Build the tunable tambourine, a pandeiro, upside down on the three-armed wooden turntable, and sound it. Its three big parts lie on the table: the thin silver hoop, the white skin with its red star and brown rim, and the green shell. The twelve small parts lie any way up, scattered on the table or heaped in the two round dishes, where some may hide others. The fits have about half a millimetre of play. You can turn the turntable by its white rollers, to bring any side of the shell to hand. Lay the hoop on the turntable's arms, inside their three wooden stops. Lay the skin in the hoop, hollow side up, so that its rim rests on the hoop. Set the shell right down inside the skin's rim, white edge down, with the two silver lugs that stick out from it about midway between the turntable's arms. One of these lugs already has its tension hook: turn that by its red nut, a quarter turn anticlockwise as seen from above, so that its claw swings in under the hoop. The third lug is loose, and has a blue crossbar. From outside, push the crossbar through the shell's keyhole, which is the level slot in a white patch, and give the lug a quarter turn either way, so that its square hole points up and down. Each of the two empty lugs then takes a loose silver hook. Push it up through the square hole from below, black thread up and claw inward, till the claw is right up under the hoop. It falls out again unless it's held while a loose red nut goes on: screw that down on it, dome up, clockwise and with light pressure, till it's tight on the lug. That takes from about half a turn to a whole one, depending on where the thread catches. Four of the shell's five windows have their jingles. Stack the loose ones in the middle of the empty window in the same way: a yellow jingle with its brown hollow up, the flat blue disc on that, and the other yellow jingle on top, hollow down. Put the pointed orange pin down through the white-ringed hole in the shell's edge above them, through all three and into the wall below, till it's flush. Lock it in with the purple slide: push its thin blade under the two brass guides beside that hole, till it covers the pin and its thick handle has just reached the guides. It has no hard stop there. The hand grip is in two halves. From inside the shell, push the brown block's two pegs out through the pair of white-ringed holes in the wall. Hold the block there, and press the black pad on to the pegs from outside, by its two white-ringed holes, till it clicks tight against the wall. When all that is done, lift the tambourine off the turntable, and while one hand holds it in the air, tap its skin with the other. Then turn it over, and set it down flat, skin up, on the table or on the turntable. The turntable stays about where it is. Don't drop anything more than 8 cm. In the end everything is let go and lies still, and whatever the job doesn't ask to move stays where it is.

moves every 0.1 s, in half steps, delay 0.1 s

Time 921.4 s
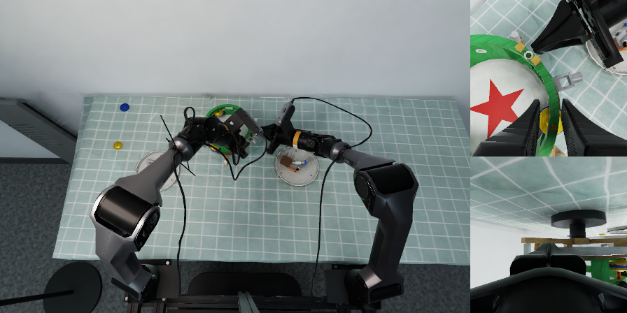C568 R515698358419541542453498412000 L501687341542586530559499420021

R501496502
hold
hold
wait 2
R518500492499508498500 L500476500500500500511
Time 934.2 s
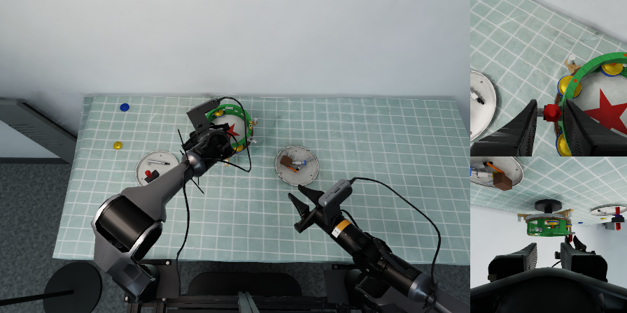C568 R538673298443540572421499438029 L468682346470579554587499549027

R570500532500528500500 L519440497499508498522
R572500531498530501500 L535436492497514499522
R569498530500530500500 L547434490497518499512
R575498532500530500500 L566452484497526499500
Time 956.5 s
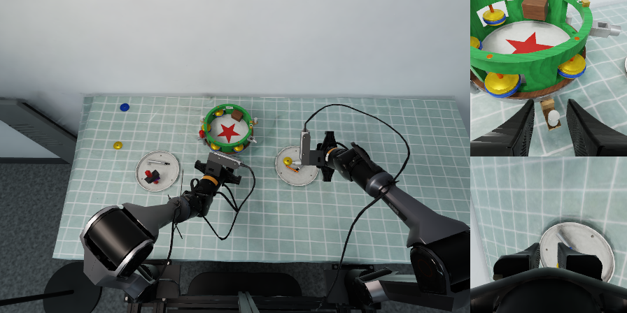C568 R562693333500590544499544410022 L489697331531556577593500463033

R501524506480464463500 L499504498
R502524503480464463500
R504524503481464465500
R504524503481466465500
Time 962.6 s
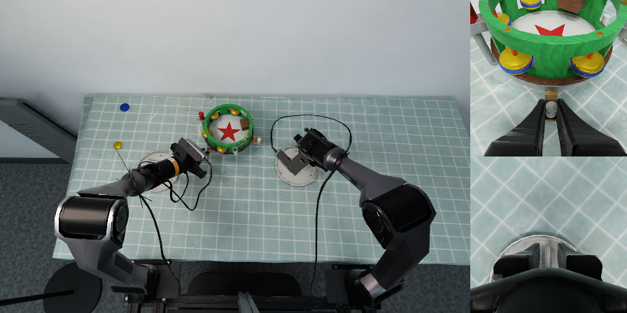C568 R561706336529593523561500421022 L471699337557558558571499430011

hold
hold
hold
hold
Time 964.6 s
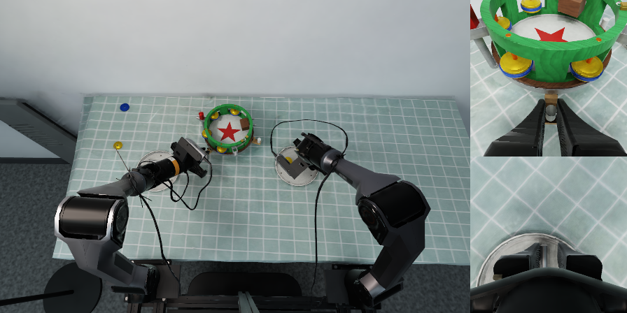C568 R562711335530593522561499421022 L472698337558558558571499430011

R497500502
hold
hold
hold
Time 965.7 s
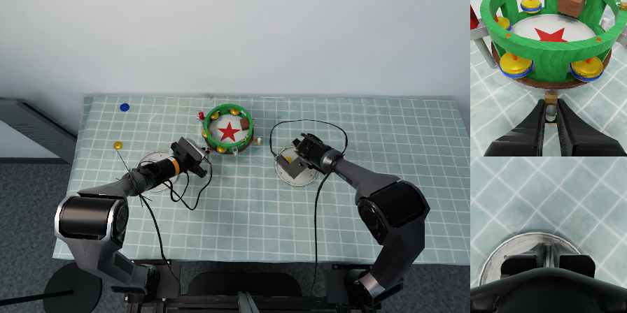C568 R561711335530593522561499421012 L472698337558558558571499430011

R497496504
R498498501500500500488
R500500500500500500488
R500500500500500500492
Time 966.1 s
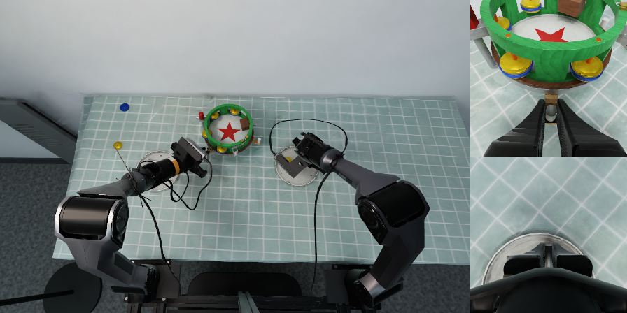C568 R561711336530593523561500421008 L472698337558558558571499430011

R500500500500500500492
R500500500500500500492
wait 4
R502498499500494500492
R502498499500488500492
R502496499500482500492
R503496496500478500492
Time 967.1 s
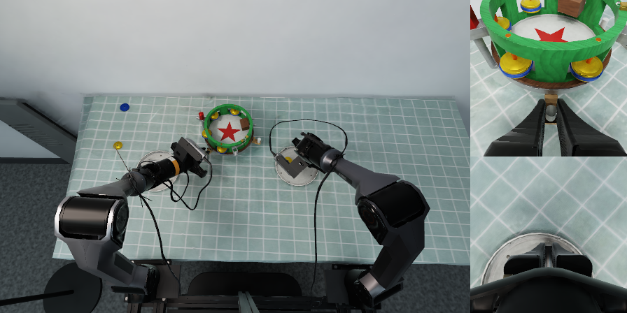C568 R561711336529593523564499423008 L472698337558558558571499430011

R503496496500476500492
R503496498500474500492
R506496499502472499492
R506496499503472501492
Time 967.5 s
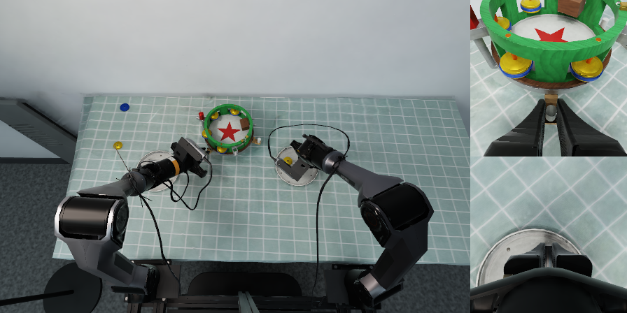C568 R560711336526593526573498432008 L472698337558558558571499430011

R508496498503472501492
R506494499502472499492
R506494499502472499492
R506494499502472499492
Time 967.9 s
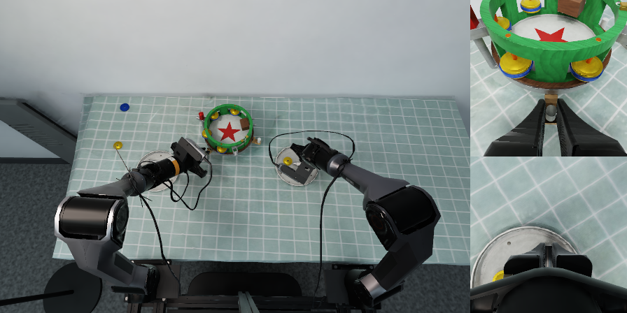C568 R560711336522593530583499444008 L472698337558558558571499430011

R506494499503474501492
R506494499503474501492
R505494497503482501492
R503494498501490502492
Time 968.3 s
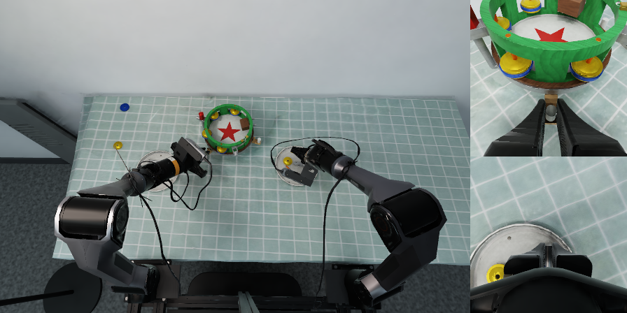C568 R561711336518593533590498457008 L472698337558558558571499430011

R503494498
R503494498
R503494498
R502492499
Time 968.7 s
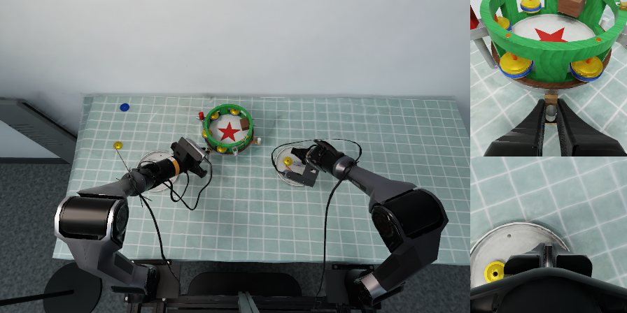C568 R561711336517593533592498460008 L472698337558558558571499430011

R502494499
hold
hold
hold
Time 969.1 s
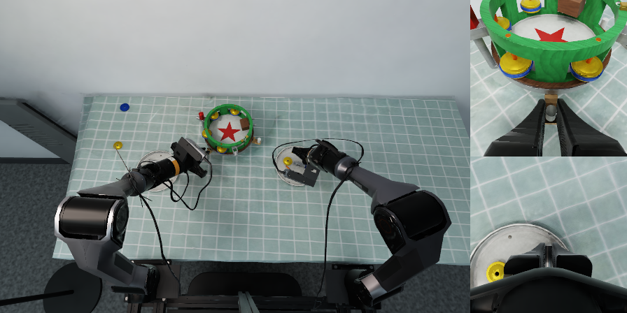C568 R561710336516593534592499460008 L472698337558558558571499430011

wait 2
R500478500501502502492 L500480500505500504507
R500456500502504503492 L500458500507500508507
R499456498505514513492 L494456497513496520500
R498466501510524522492 L484472495516492532500
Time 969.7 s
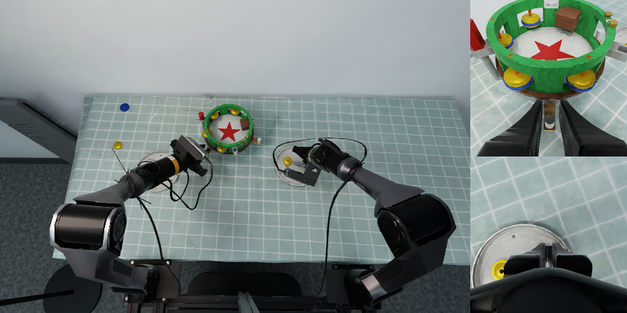C568 R561706336514593535591502459008 L473692337557555561571503430017

R496478500511532528492 L469484494518488540512
R492486498511536533492 L458488491517484543512
R487488498510536535492 L443488484512480546507
R483488498511536537492 L434486480508478548500
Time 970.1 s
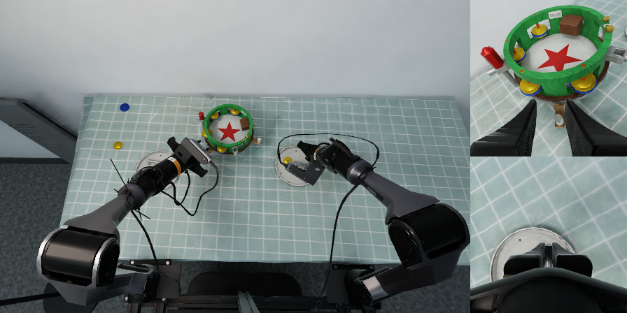C568 R560702335507592538583516446008 L470685336544557570571526435029

R480490497511534537492 L421488473501476547500
R480490497510534535492 L411490467495476544500
R484492500508526527492 L427498472491480533500
R481492499507524526492 L425502468483480528500
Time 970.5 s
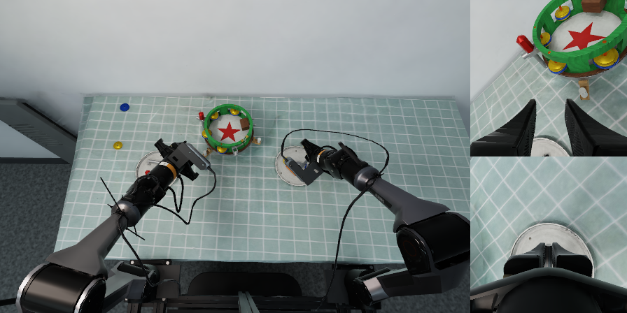C568 R558701334497590543567534434008 L459680333522561576569545444029

R478492498506526527492 L424504469480480525500
R483494498504520520492 L439506472481486520500
R486494499505516518492 L451504477482490512500
R479494496505518522492 L443502475474486507500
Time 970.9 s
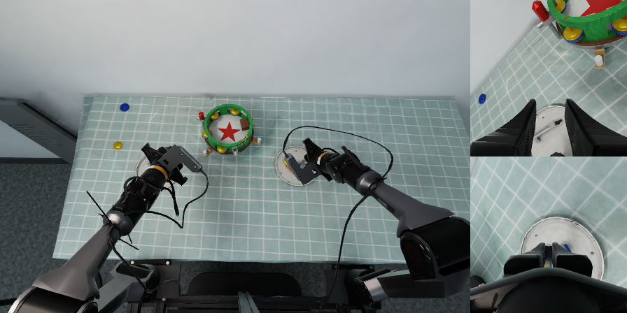C568 R556700333492588546555543428008 L449679328508568573568550447029

R471494493507524528492 L425502468467482507500
R473494497506522527492 L438504470469484506500
R468494495505524529492 L444510469465486499500
R462492494505526534492 L441514468461486492500
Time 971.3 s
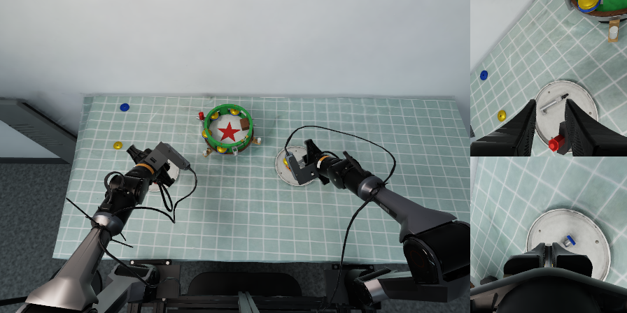C568 R554700332487586550541551424008 L440678324500577564572545446029

R453492489505530538492 L444520469456490483500
R448492488505532543492 L454528471454494475500
R443494488504532544492 L472536474455500468500
R440494487504532544492 L482538480458502461500
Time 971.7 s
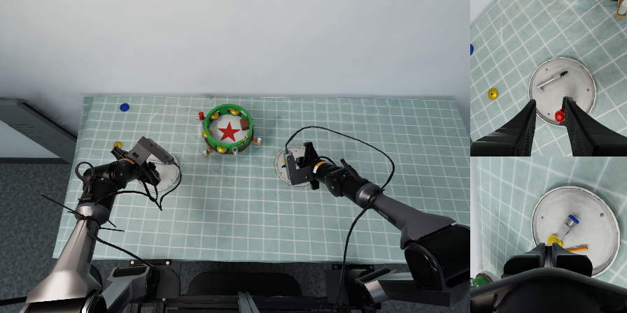C568 R547699330479581554519558421008 L431679320504587549578528444029

R439494488502530545492 L494542485466504464500
R438494487502530545492 L500544488474506469500
R434496484500530546492 L504534491482504480500
R431502483499530544492 L505522493488504486500
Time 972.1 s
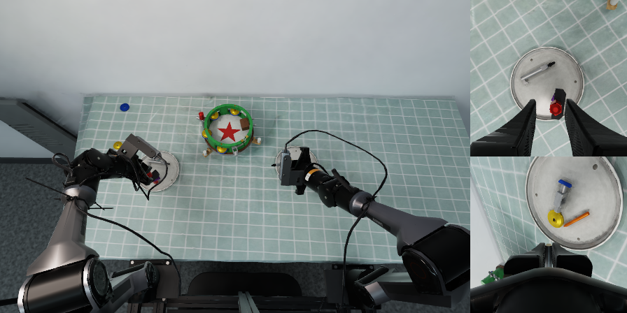C568 R538699327470574560492560421008 L429685318519591536581507441029

R431506483497530545492 L503512494492502493500
R431512483495530544492 L503510494493502495500
R429512482495532544492 L503510494493502495500
R427512483496532543492 L503510494493502495500
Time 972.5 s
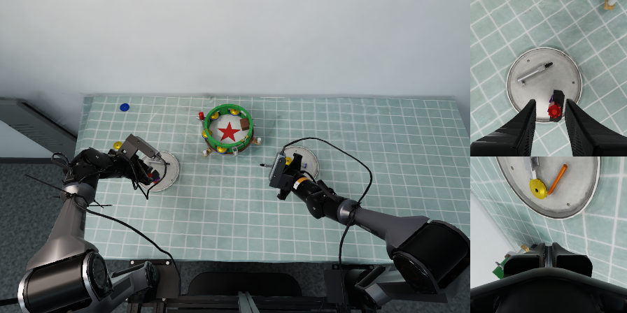C568 R527699324463567565466555424008 L429686319521591535580504441029

R430514484496532543492 L502508495494500497500
R432514485498532542492 L501504497
R434514488498532542492
R434510493501532543492
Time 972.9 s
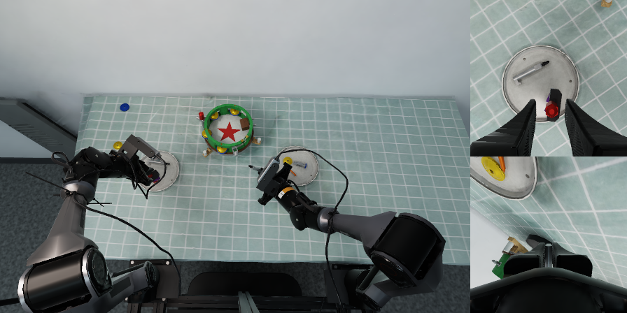C568 R517701321460560570443543431008 L429686318523592532580501440029

R436506499504534544492
R439504502505534543492
R445504503507532542492
R451506507510532543492
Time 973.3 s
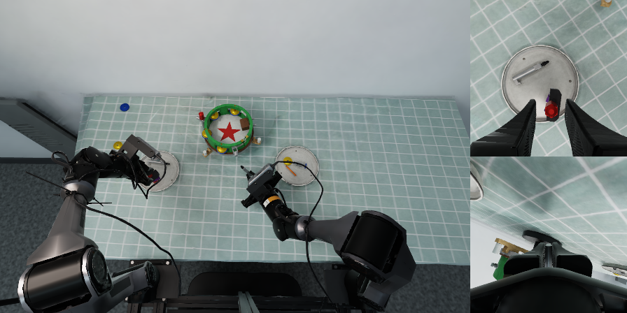C568 R508703320462550578423530443008 L429687318523592532580501440029

R456506508512532542492
R462504510512534542492
R470502512513534541492
R476502514515532540492
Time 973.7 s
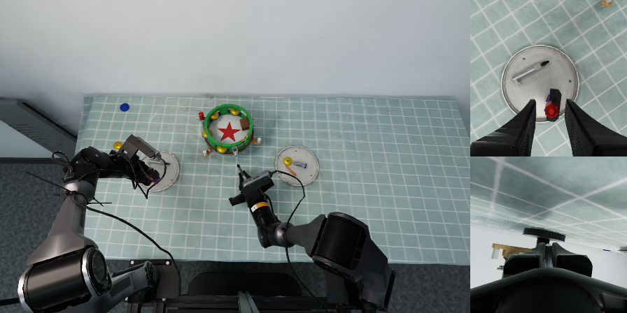C568 R502705321468539587410515460008 L429687318523592532580501440029

R482504517514526533492
R486504517512520525492
R486504512508512518492
R488504511506506510492
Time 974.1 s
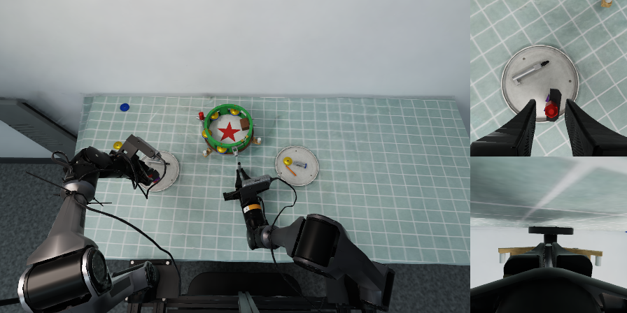C568 R500706324476528593403502474008 L429687318523592532580501440029

R488504511504502507492
R487504514
R487504514
R490504510
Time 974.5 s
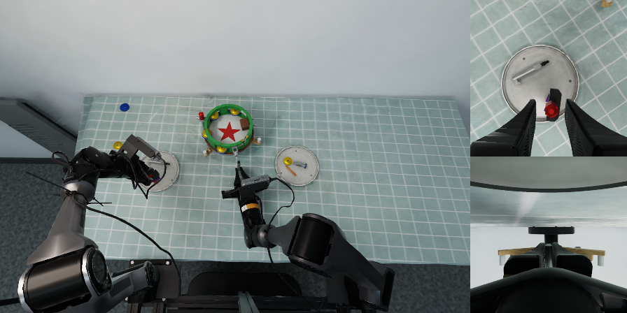C568 R500706325477527594403499477008 L429687318523592532580501440029

R490504506
R488502502
R488502502
R488502502
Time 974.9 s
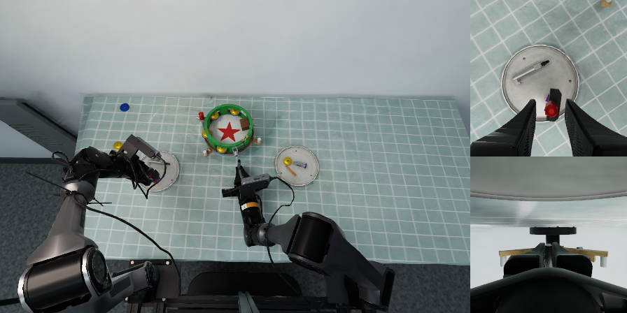C568 R500706326478526594403499477008 L429687318523592532580501440029

R492502502
R496500500
hold
hold
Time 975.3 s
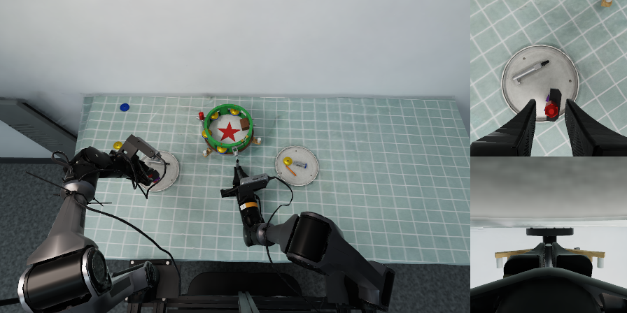C568 R498707326476526594403498476008 L429687318523592532580501440029

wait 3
L500508500
L502514499
L502520499
L503524496
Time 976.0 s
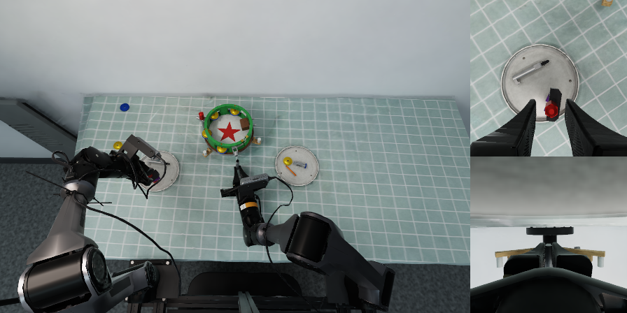C568 R498707326476525594403498476008 L429687318523592532580501440029

L503526498
L503524498
L504520500
L506520499
